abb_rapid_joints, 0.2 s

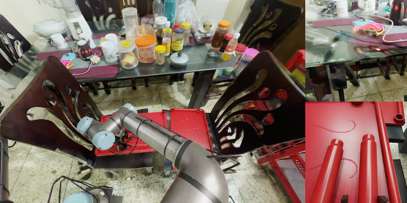R joints 143 -59 78 -85 -110 -38, 313 162 139, 5 -50 -87, -100 -10 0, 40. L joints 139 -100 113 -150 -130 -148, 374 703 436, 85 1 -52, 0 -100 -2, 87. Camera 61 -20 909, 60 6 -80, 6 -100 -3
T_ROB_R: MoveAbsJ [143.1,-59.5,77.9,-85.3,-109.7,-38.3], vmax, fine, tool0;
T_ROB_R: g_MoveTo 39.8;
T_ROB_L: MoveAbsJ [139.4,-99.9,112.5,-150.1,-130.3,-148.1], vmax, fine, tool0;
T_ROB_L: g_MoveTo 87.2;

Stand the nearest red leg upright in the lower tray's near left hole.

T_ROB_R: MoveAbsJ [143.1,-59.3,78.0,-85.8,-109.7,-38.3], vmax, fine, tool0;
